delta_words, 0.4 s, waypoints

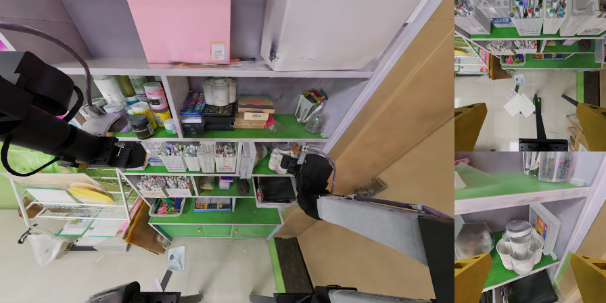R 312 384 379, 35 22 91, 93 -3 -35, 84. L -279 246 231, -1 89 46, 100 0 1, 94. Camera 610, 1 67 74, 100 -1 0

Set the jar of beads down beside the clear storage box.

R right 11 up 98 away 17 tipaway 4 cw 24 tipright 1 close 1 L right 0 tipaway 0
